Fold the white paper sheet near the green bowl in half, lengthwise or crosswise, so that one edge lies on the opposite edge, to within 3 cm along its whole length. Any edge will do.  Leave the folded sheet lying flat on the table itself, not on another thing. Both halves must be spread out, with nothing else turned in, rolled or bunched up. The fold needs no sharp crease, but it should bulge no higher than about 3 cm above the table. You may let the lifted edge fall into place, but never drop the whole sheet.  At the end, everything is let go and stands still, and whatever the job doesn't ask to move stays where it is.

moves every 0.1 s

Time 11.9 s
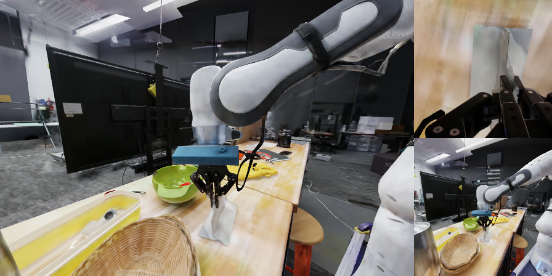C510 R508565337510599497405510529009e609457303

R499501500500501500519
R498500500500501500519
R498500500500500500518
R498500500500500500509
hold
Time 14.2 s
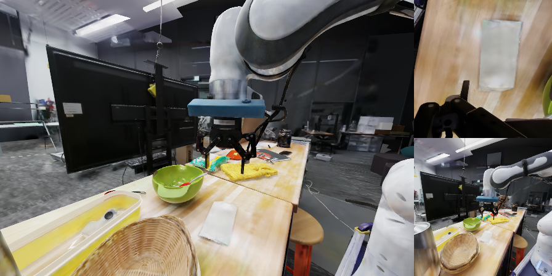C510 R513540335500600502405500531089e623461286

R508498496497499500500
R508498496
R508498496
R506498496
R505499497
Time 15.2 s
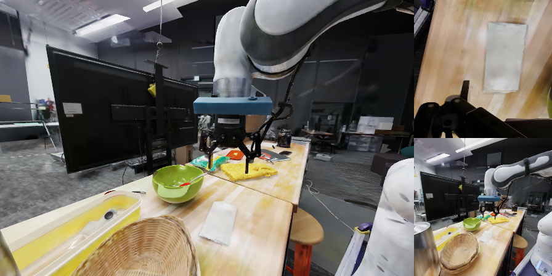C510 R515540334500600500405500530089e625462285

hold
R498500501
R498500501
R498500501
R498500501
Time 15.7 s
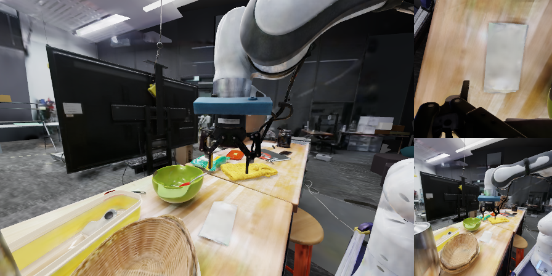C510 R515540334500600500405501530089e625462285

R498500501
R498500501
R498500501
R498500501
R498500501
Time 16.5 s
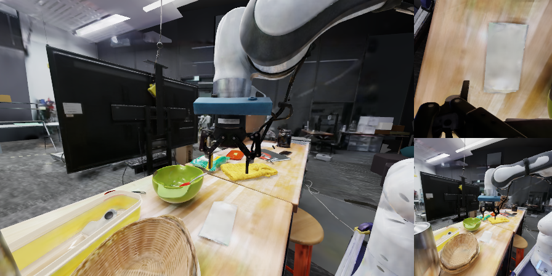C510 R515540334501600500405501530089e625462285

done
